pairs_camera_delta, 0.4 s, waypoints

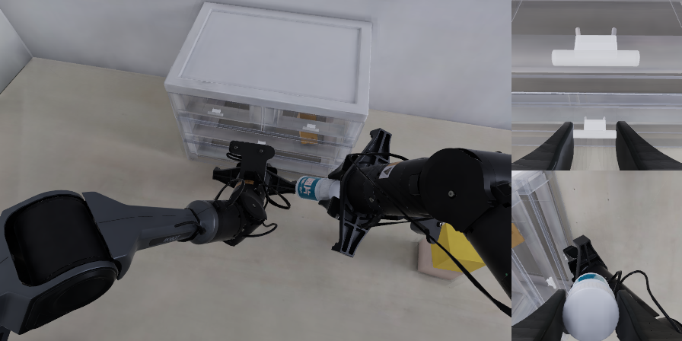R 114 31 474, -28 9 95, -37 91 -20, 35. L 8 -7 702, 15 -36 92, 98 17 -9, 29. Camera 634, 0 -53 -85

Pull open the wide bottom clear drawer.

R: grip=-35 | L: position x=-12 y=+45 z=-27 rotation rx=+0.0 ry=-0.1 rz=-0.1 grip=-7
